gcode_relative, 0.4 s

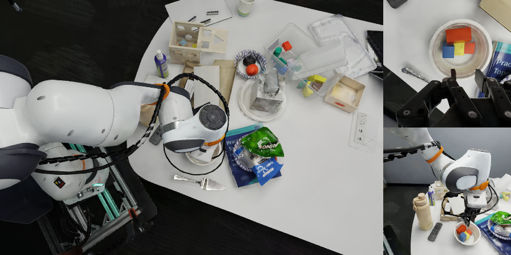R 430 -175 159, 0 0 -100, 99 -12 0, 37. Camera 280 -306 1076, 15 23 -96, 84 -55 0

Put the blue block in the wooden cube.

G91 G1 X-2.7 Y-5.4 Z-1.7 A0.0 B0.0 C0.0 S36.9
